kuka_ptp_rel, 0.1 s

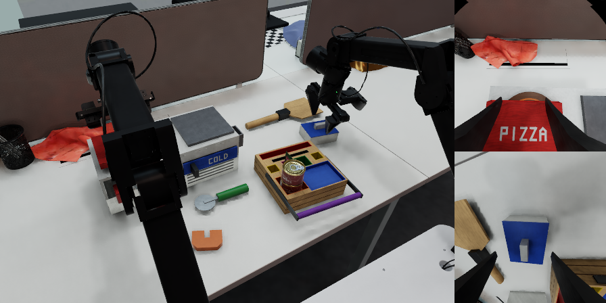R joints 3 133 120 -71 2 106, 477 -268 63, 9 -1 -100, -98 19 -9, 87. L joints -2 131 137 -56 -3 -2, 592 288 172, 58 1 -81, 0 -100 0, 69. Camera -113 349 631, 68 -35 -65, -45 -89 0

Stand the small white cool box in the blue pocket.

R: PTP_REL {A1 -0.09, A2 1.17, A3 1.25, A4 -0.73, A5 -0.24, A6 -0.25}
R: GRIP(87.4)
L: GRIP(69.7)
